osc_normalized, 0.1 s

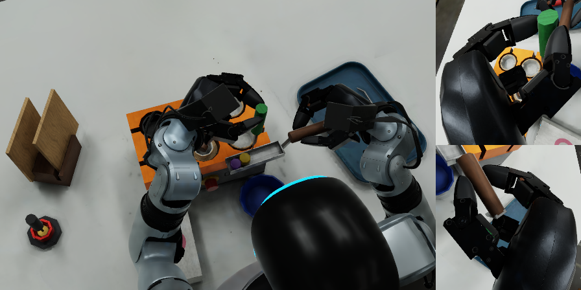R 241 -146 158, -1 72 -69, 100 -5 -6, 17, tips 13 75 130, 13 95 130, -36 41 63. L 265 -69 242, -43 -84 -34, -89 45 0, 16, tips 5 -77 127, 5 -96 128, -41 -45 60. Camera -69 135 950, 40 -17 -90, -39 -92 0

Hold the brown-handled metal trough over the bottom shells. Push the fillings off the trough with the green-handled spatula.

[-0.086, -0.045, -0.093, 0.005, 0.002, -0.055, 1.00, 0.000, 0.000, 0.000, 0.000, 0.000, 0.000, 0.000, 0.000, 0.000, -0.092, -0.069, -0.071, 0.042, -0.021, -0.044, 1.00, 0.000, 0.000, 0.000, 0.000, 0.000, 0.000, 0.000, 0.000, 0.000]
